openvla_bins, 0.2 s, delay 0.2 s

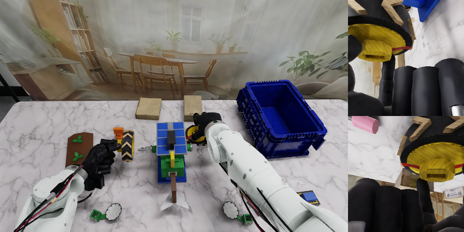R 97 62 858, -44 50 75, -26 72 -64, 57, tips -33 -119 203, -20 -190 200, -30 -137 94, -13 -136 82, 2 -128 80. L -179 104 710, 88 -47 10, -11 1 99, 39, tips -41 140 189, -26 179 184, -29 139 86, -18 136 76, 1 130 70. Camera 715, 0 -68 -73

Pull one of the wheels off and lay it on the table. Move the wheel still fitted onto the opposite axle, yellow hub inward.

133 116 111 128 128 128 167 128 128 128 128 128 128 128 128 128 128 128 128 128 128 128 133 105 115 112 123 142 66 128 128 128 128 128 128 128 128 128 128 128 128 128 128 128
